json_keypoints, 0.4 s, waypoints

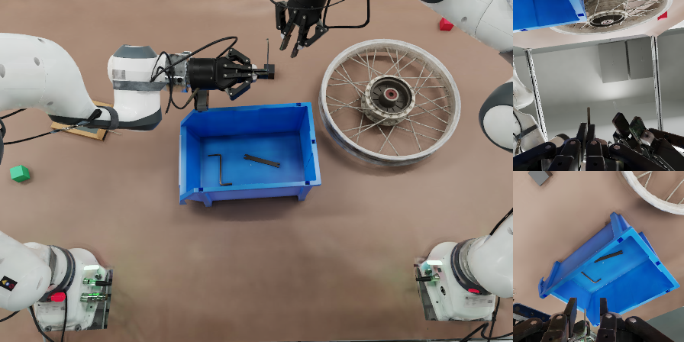R 487 -77 334, -38 30 -87, -62 -79 0, 26. L 435 -11 314, 0 -100 -1, 99 0 11, 2. Camera -81 4 1065, 33 1 -94, -1 -100 -1
{"right": {"points": [532.8, -112.9, 438.9, 500.9, -58.6, 334.1, 472.3, -95.0, 334.2]}, "left": {"points": [434.4, 108.7, 315.1, 445.5, -11.3, 314.8, 423.9, -11.4, 312.3]}}

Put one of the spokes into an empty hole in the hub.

{"right": {"points": [529.1, -110.5, 438.6, 497.5, -55.0, 334.5, 468.5, -90.9, 334.4]}, "left": {"points": [447.3, 88.5, 293.0, 458.4, -31.4, 291.6, 438.4, -31.6, 291.5]}}
